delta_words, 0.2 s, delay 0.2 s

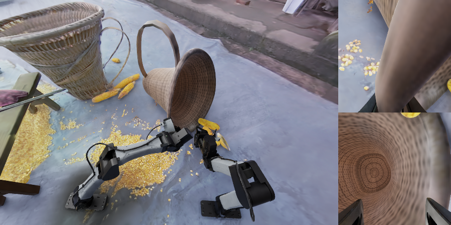R 198 768 472, -16 30 94, -6 95 -31, 58. L 33 711 462, -4 48 88, 89 -37 24, 20. Camera 900, 2 77 63, 100 -2 0

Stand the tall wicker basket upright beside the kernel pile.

R left 36 down 49 near 9 tipnear 5 cw 1 tipleft 14 close 1 L right 0 close 20
